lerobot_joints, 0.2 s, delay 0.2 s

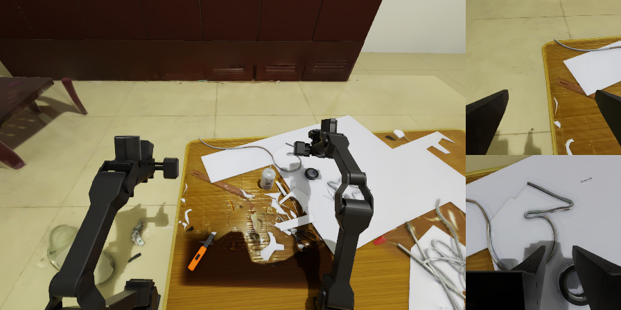R joints -7 128 115 -42 -6 -2, 571 -331 128, 59 4 -81, -3 -100 -7, 26. L joints -1 70 75 -43 0 1, 357 275 290, 79 -2 -61, -2 -100 -1, 85. Camera -93 16 817, 68 0 -73, 1 -100 1
{"right_j1.pos": -6.9, "right_j2.pos": 127.8, "right_j3.pos": 115.2, "right_j4.pos": -41.7, "right_j5.pos": -6.3, "right_j6.pos": -1.7, "right_grip.pos": 30, "left_j1.pos": -0.7, "left_j2.pos": 69.5, "left_j3.pos": 75.2, "left_j4.pos": -43.0, "left_j5.pos": 0.4, "left_j6.pos": 0.6, "left_grip.pos": 99}

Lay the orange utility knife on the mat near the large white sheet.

{"right_j1.pos": -7.3, "right_j2.pos": 120.5, "right_j3.pos": 110.6, "right_j4.pos": -44.3, "right_j5.pos": -6.5, "right_j6.pos": -2.1, "right_grip.pos": 30, "left_j1.pos": -0.7, "left_j2.pos": 69.5, "left_j3.pos": 75.2, "left_j4.pos": -43.0, "left_j5.pos": 0.4, "left_j6.pos": 0.6, "left_grip.pos": 99}
